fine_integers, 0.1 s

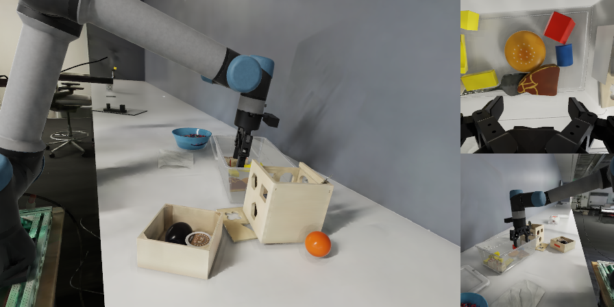R 593 37 89, -13 3 -99, -37 -93 2, 85. Camera 208 -633 367, 45 84 -31, 89 -44 8
59304,3671,8931,-30733,5899,2155,8477

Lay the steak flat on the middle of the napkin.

59047,3524,7584,-30417,5479,2082,8497
